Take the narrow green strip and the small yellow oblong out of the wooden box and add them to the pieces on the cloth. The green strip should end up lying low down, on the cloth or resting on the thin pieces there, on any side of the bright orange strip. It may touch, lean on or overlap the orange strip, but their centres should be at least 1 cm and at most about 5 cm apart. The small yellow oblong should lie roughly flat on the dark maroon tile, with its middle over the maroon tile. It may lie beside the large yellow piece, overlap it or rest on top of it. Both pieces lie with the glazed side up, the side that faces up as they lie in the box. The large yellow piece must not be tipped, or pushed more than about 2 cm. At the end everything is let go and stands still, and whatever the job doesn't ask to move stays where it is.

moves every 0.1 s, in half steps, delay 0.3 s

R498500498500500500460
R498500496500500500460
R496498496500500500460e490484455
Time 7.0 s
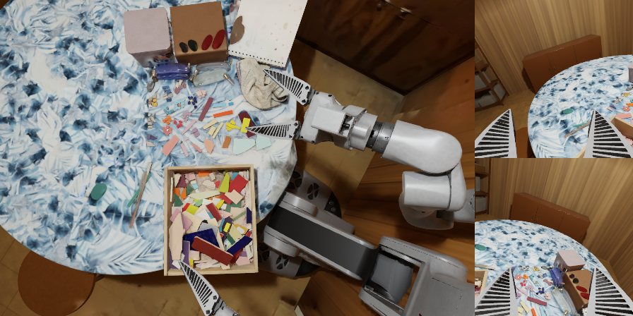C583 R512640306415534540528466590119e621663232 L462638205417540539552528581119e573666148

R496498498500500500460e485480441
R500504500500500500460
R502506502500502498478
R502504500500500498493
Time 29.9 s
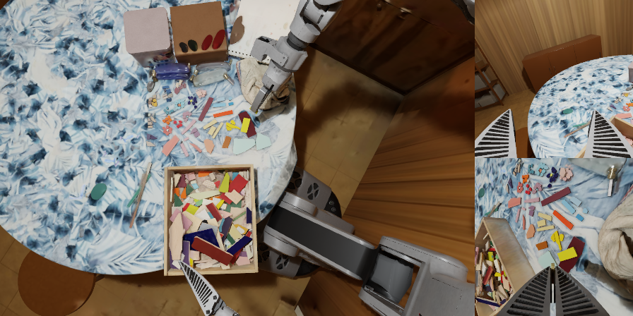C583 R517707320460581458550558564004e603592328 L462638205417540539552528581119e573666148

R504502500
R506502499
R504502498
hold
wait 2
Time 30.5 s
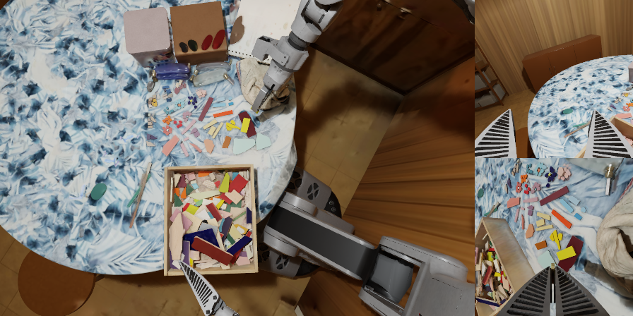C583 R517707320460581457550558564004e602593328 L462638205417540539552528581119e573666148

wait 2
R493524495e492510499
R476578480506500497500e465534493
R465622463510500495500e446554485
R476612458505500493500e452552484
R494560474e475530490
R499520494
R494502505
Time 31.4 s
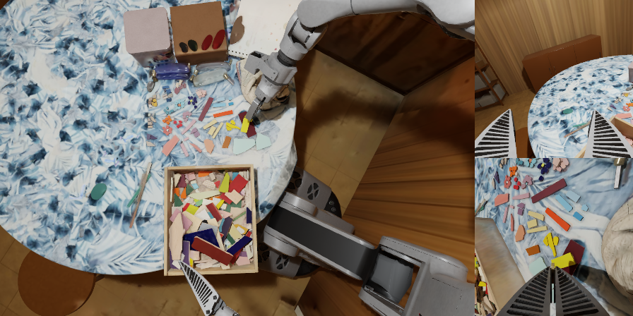C583 R512725314463584460552554566004e597598326 L462638205417540539552528581119e573666148

R494500505
R494500503
R496500500
hold
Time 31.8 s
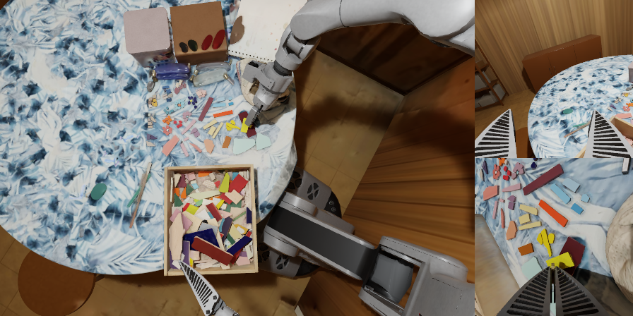C583 R513727313464584460552554566004e595601325 L462638205417540539552528581119e573666148

hold
hold
hold
R496508504e492508497
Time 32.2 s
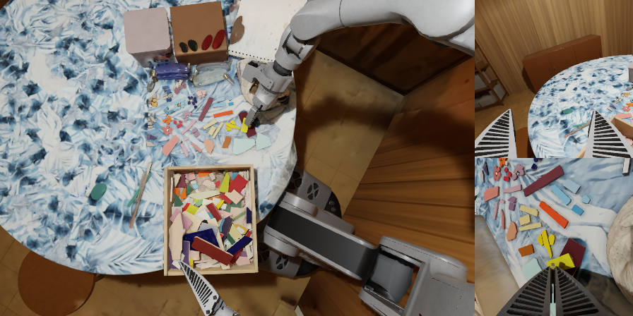C583 R512727313463584461552554566004e594602325 L462638205417540539552528581119e573666148

R489524513e477524488
R487530509e473530486
R500522500e483518491
R506510495
R508504497
R508504497
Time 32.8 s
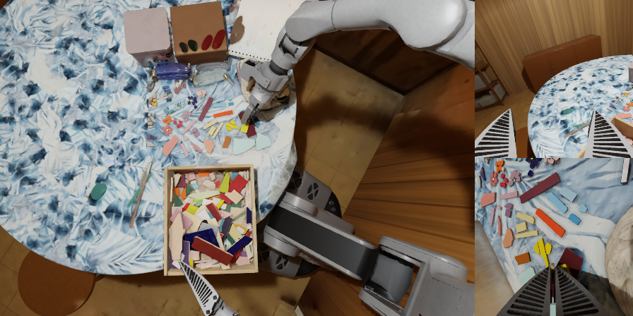C583 R509731316462584461552554566004e591605324 L462638205417540539552528581119e573666148

R508504497
R508502497
R506502499
hold
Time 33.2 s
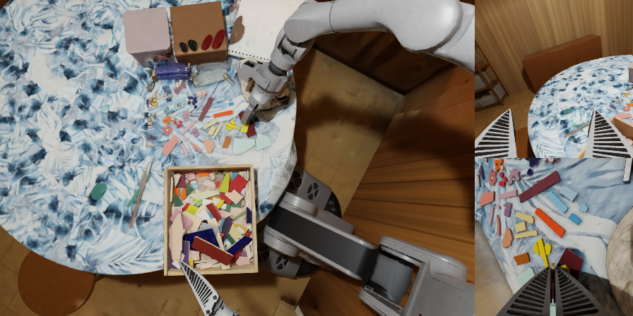C583 R509731315462584461552554566004e590605323 L462638205417540539552528581119e573666148

hold
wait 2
R500500500500500500514
R500500500500500500510
R500500500500500500505
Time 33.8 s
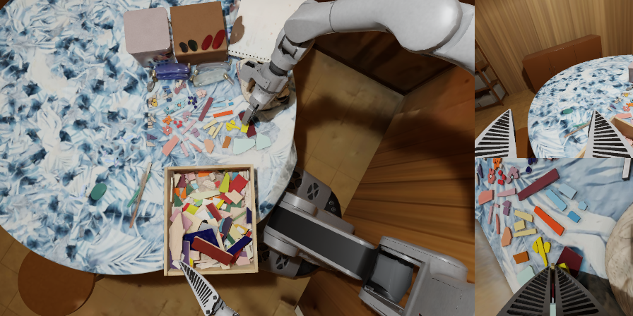C583 R510731315463584461552554566004e590605323 L462638205417540539552528581119e573666148

hold
hold
hold
hold
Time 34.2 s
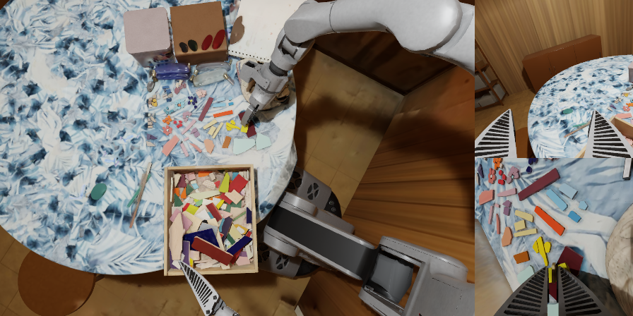C583 R510731315463584461552554566013e590605323 L462638205417540539552528581119e573666148

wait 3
R502502504504500498500e500492502
R509502511511500491500e498480504
R514502519519498486500e497470506
R514500519515498489500e498474504
R507498513508500495500e500486504
R501498506
R498500504
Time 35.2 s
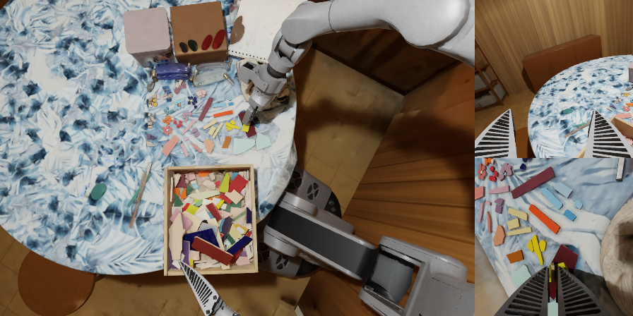C583 R512732317469590468555544571011e590602324 L462638205417540539552528581119e573666148

R498500504
R498500504
R498500504
R498500504
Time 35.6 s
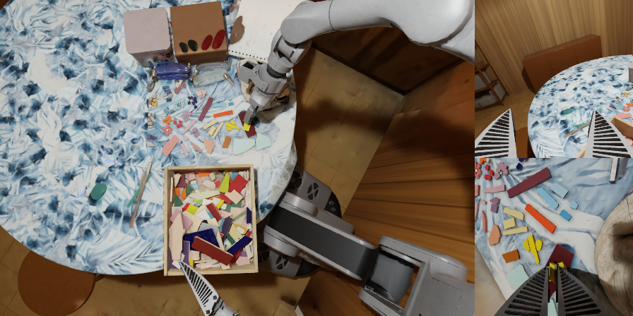C583 R512731317470590468555543571011e590600324 L462638205417540539552528581119e573666148

R498500504
R498500504
R498500504
R498500504
R498500504
R498500504
R498500504
R505486512e509490505
R518462524e521476510
R520454526e525472512
R505468516e512484505
R496486504
R496494500
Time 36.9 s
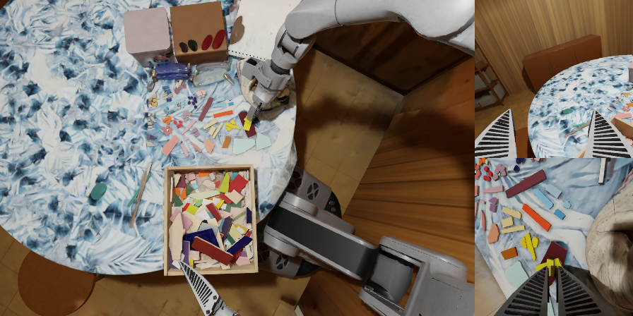C583 R516727321471590469556543571012e592598325 L462638205417540539552528581119e573666148

R496496500
R496496500
R498496500
hold
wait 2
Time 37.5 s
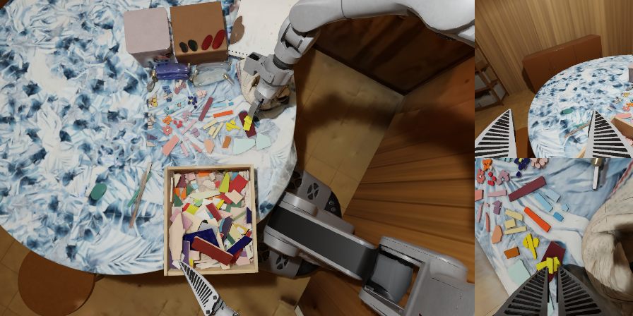C583 R516726321470590469556543571012e594596326 L462638205417540539552528581119e573666148

hold
R498488496500498500505
R497478492500498500505
R495472492
R495470492
R493468491
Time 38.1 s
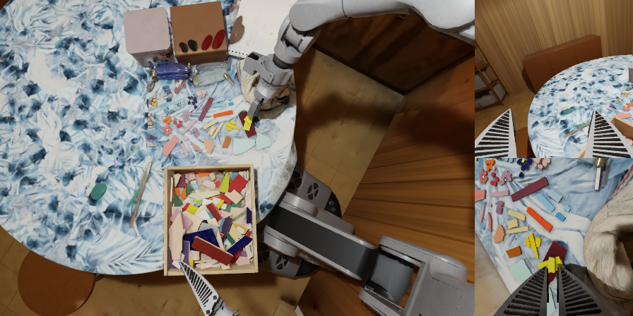C583 R516723321470590469555543572016e594595326 L462638205417540539552528581119e573666148

R495478494
R495478492
R497474490
R493468491
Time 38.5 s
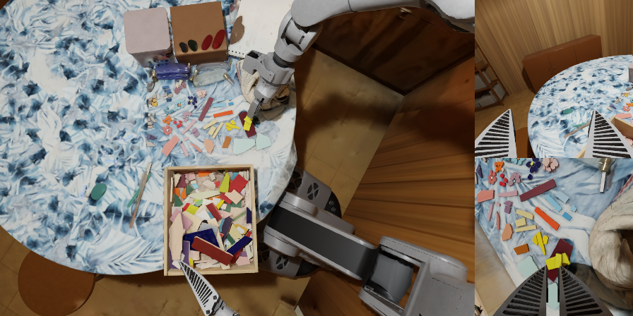C583 R515718319470590469555543572016e596592327 L462638205417540539552528581119e573666148

R493468491
R495470490
R495478494
R496488496
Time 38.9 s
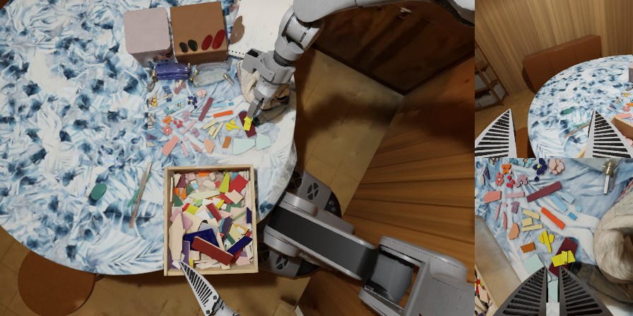C583 R515713318470590469555543572016e597589327 L462638205417540539552528581119e573666148

R498496498
hold
hold
hold
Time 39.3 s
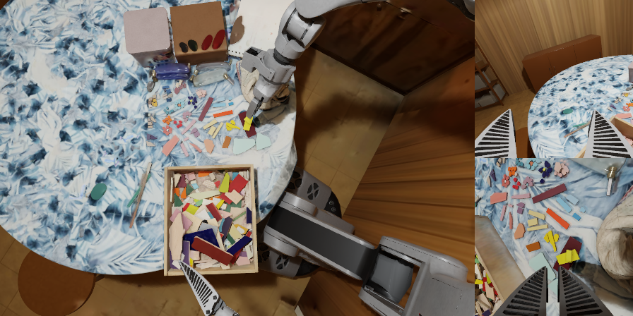C583 R514711317470590469555543572016e598587327 L462638205417540539552528581119e573666148

R493498489500498500500e492498499
R478496458508484497500e467492495
R456492412516464497500e434482486
R434484369522448498500e405474472
R437486339530436499500e386468458
R449486316534426501500e376464441
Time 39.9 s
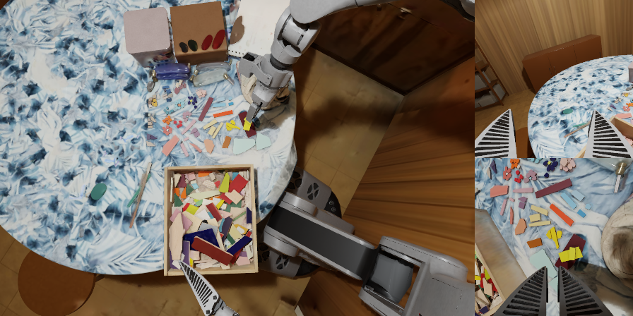C583 R511710309476592470547538580016e591585325 L462638205417540539552528581119e573666148

R468484304537422505500e375464423
R490484302539420507500e381466408
R511486310535424511500e395470399
R527488329531430511500e413476399
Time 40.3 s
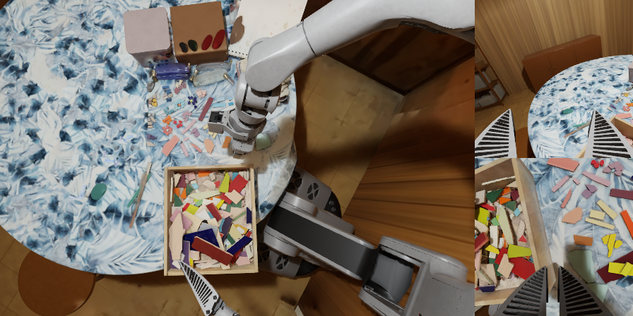C583 R500706275487598484503517599016e570580315 L462638205417540539552528581119e573666148

R535490356525440512500e431484408
R534492390517454511500e453488424
R522496434511472507500e474492452
R505496469504488504500e488498477
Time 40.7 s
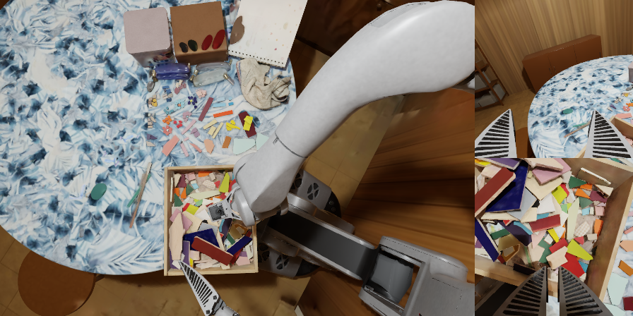C583 R504703242484599500456493589016e553575298 L462638205417540539552528581119e573666148

R497498488
R495498494
R497498494
R497498494
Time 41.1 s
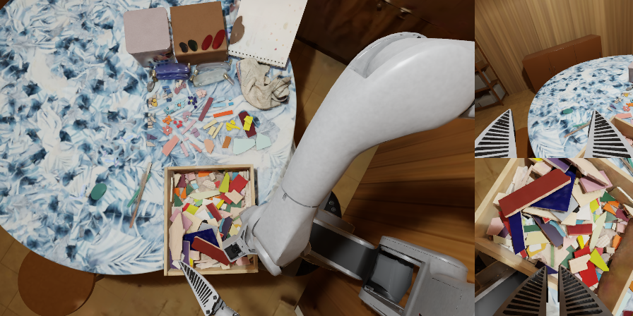C583 R506702234482598503446488583016e548574290 L462638205417540539552528581119e573666148

R495498494
R498500496
hold
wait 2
R490538501e493524493
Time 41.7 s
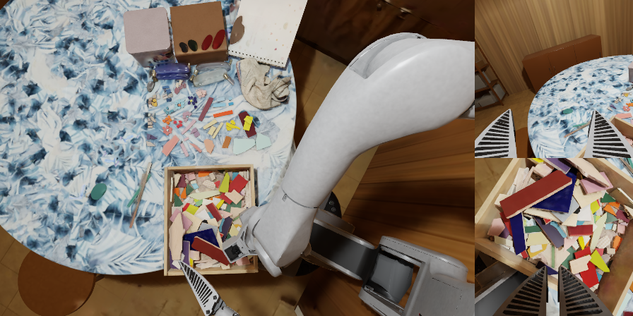C583 R506702234481598502445488583016e547576289 L462638205417540539552528581119e573666148

R478608504e482568478
R486628503e482582474
R501574494e490548483
R507524493
R504504498
R502504502
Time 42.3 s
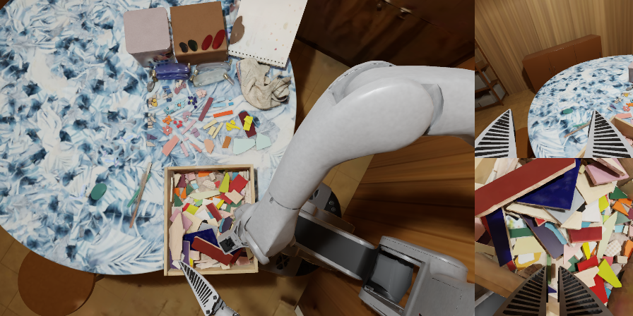C583 R502720234481598502445487583016e545584287 L462638205417540539552528581119e573666148

R502504502
R504504502
hold
hold
hold
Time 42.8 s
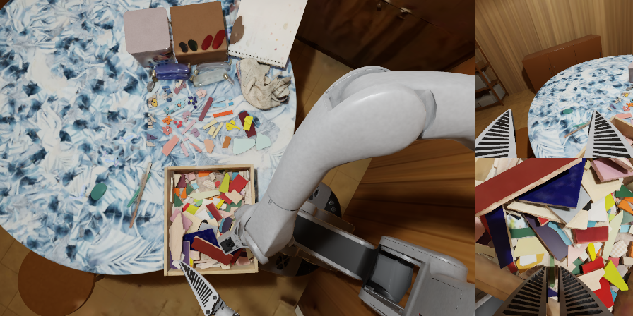C583 R502720234481598502445487583016e545585286 L462638205417540539552528581119e573666148

R500506500e500504500
R500516500e500512498
R498518500e500514498
R498510498e500508498
hold
R494504501
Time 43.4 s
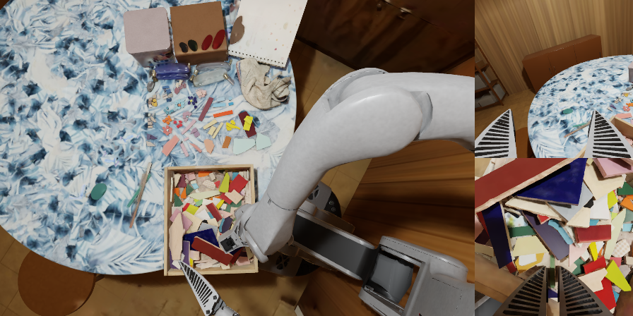C583 R503723234481598502445488583016e545586286 L462638205417540539552528581119e573666148

R494504501
R496502500
R492504501
R496502500
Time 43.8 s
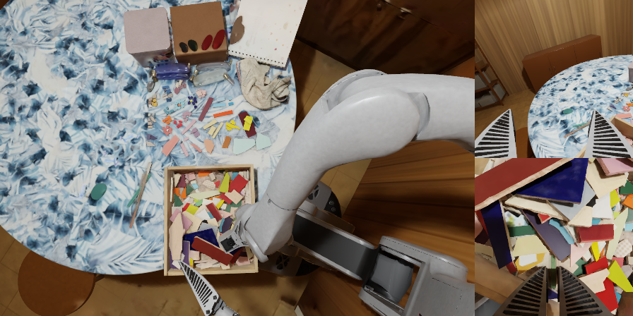C583 R504723234482598502445488583016e545587286 L462638205417540539552528581119e573666148

R492504501
R494502501
R490504501
R496502500
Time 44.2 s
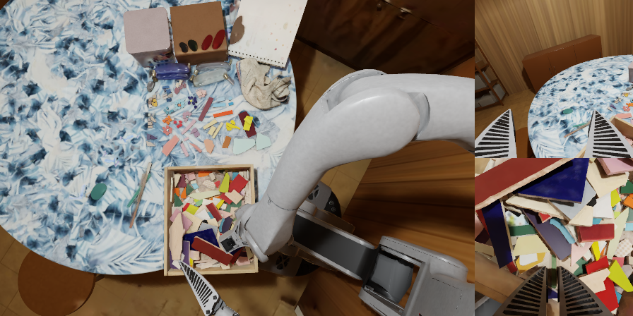C583 R504723234482598502445488583016e545587286 L462638205417540539552528581119e573666148

R490504501
R494502501
R492504503
R496502500
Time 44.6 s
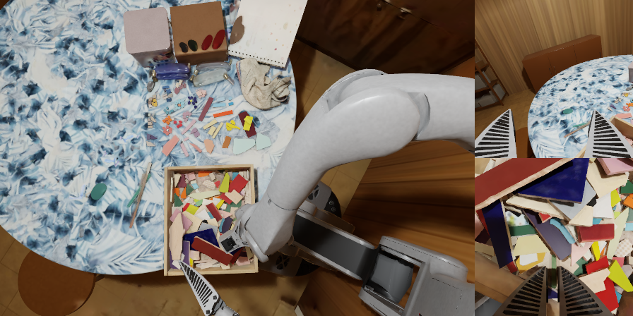C583 R504723234482598502445488583016e545587286 L462638205417540539552528581119e573666148

R492504503
R494502501
R490504503
R496502500
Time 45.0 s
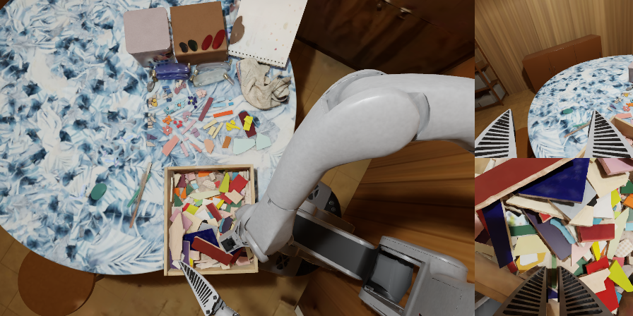C583 R504723234482598502445488583016e545587286 L462638205417540539552528581119e573666148

R490504503
R494502503
R490504503
R494502503
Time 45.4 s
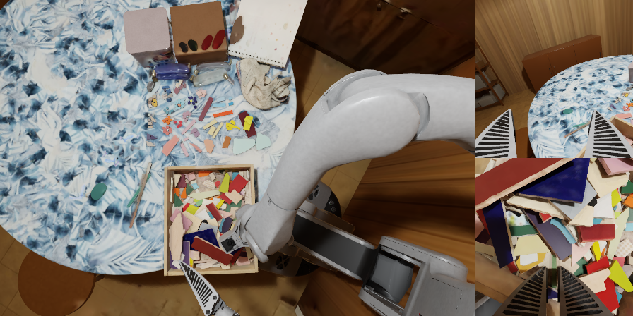C583 R504723234482598502445488583016e545587286 L462638205417540539552528581119e573666148

R490504503
R494502503
R492504503
R496502500
